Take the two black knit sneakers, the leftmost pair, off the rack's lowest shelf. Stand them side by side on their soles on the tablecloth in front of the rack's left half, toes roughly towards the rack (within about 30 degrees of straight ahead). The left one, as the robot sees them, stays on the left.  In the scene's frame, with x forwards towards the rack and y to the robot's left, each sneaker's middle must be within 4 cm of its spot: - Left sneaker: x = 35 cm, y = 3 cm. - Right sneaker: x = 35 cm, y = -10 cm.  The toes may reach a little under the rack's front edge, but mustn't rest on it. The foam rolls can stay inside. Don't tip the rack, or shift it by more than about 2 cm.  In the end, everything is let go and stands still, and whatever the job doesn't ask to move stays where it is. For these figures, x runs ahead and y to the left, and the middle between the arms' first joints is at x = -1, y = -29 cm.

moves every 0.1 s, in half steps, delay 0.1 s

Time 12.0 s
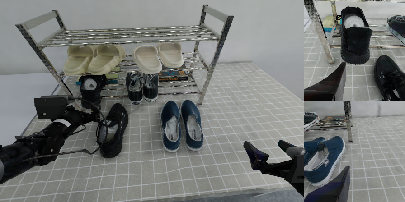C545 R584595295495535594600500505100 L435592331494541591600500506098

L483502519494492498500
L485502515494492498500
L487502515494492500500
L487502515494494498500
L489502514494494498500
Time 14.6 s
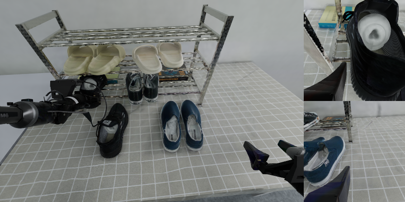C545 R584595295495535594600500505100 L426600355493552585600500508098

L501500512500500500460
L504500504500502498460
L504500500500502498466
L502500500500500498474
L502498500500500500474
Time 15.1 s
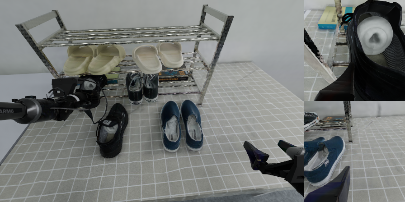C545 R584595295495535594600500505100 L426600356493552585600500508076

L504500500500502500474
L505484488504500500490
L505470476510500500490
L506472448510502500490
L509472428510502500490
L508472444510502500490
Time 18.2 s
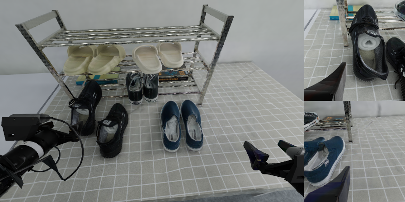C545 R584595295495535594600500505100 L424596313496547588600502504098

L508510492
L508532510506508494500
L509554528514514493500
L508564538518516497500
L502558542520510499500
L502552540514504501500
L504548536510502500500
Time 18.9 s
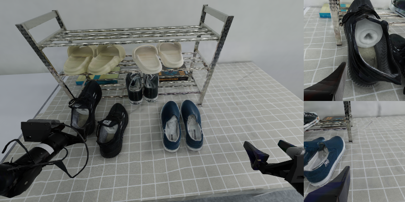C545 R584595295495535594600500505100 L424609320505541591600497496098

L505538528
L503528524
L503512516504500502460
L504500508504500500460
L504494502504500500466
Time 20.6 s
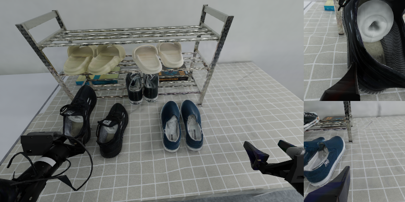C545 R584595295495535594600500505100 L426611308498546589600499503069

L520496459476498497490
L513510471470498497490
L509518488470500497490
L504516502478502499490
L502506508486500499490
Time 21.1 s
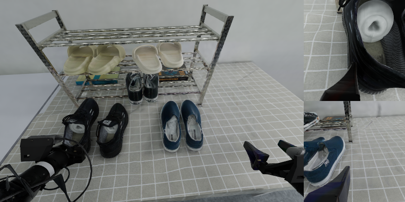C545 R584595295495535594600500505100 L428615301497565576600499505069

L504504510490502500490
L504506510488502497490
L504508510488502497490
L504508510488502497490
L504504508492502498490
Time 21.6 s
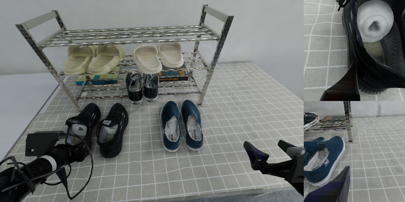C545 R584595295495535594600500505100 L428617303497572569600499505069

L504504502
L504504500
L504502498
L504502498
L504502498
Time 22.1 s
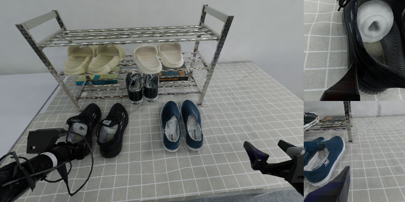C545 R584595295495535594600500505100 L428617303498573569600498505069

L504502498
L504502498
L504502498
L504502498
L504502498
L504502498
L504502498
L504502498
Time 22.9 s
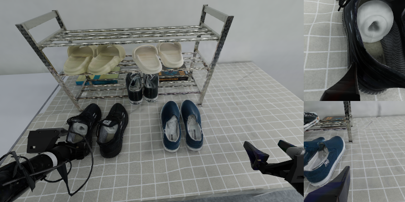C545 R584595295495535594600500505100 L428617303498573568600498505069

L502502498
L502502498
L502502498
L502502498
L502502498
L502502498
L502502498
L502502498
L502502498
L502502498
L502502498
L502502498500500500531
L502502498500500500531
L502502498500500500522
hold
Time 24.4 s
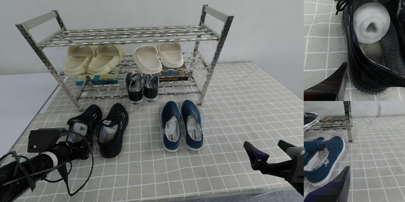C545 R584595295495535594600500505100 L428617303498573568600499503098

hold
L500504496
L498502496
L499472484516498499500
L499442472532498499500
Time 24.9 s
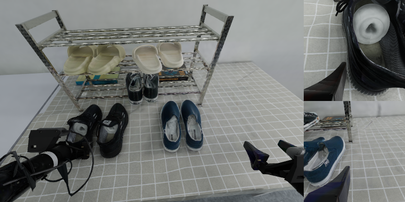C545 R584595295495535594600500505100 L428616303497571570600499505099

L505412474542500500500
L513398483546504500500
L514386497542504498500
L514378505538504498500
L510414506524504497500
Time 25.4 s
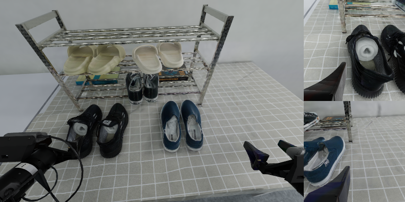C545 R584595295495535594600500505100 L428592301496544590600500504099

L506454504512502497500
L504486500
L500492500
L500494500
L500494500
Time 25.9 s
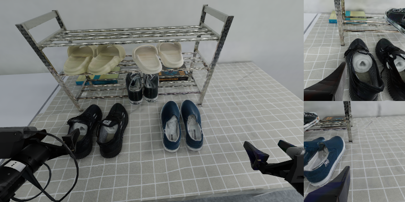C545 R584595295495535594600500505100 L428590301497542591600499504099

L500494500
L500494500
L500494500
L500494500
L500494500
L500494500
L500494500
L500494500
L500494500
L500494500
L500494500
L500496500
hold
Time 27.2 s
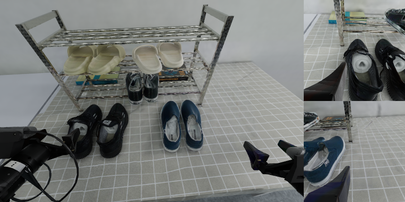C545 R584595295495535594600500505100 L428589301497541591600499504099

hold
hold
hold
hold
hold
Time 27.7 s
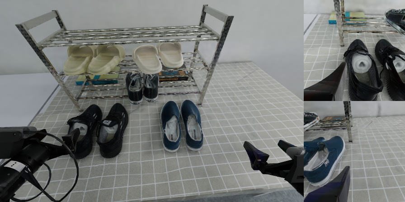C545 R584595295495535594600500505100 L428589301497541591600499504099

hold
hold
hold
hold
hold
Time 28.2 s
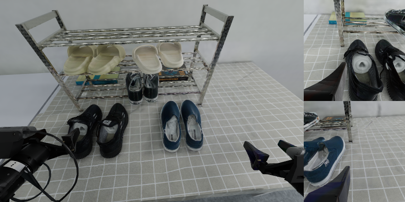C545 R584595295495535594600500505100 L428589301497541591600499504099

hold
hold
hold
hold
hold
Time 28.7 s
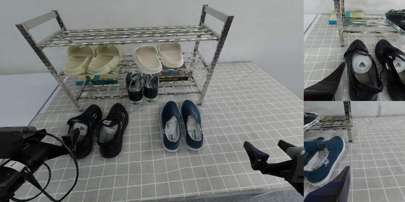C545 R584595295495535594600500505100 L428589301497541591600499504099

done
